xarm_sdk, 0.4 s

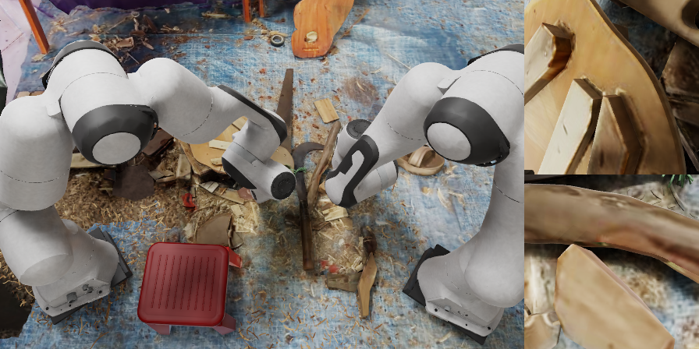R 290 -211 41, -1 -2 -100, 100 -5 -1, 76. L 314 86 92, 59 40 -71, -63 -32 -71, 78. Camera -234 14 1115, 45 1 -90, 5 -100 1
right.set_servo_cartesian([289.7, -210.6, 40.8, -179.2, 1.0, 87.2])
right.set_gripper_position(823)
left.set_servo_cartesian([314.0, 85.6, 91.9, -135.0, 3.5, -59.2])
left.set_gripper_position(850)

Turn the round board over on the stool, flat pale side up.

right.set_servo_cartesian([294.1, -203.8, 21.4, -179.5, 0.1, 85.0])
right.set_gripper_position(843)
left.set_servo_cartesian([329.5, 85.3, 78.6, -134.1, 1.8, -59.1])
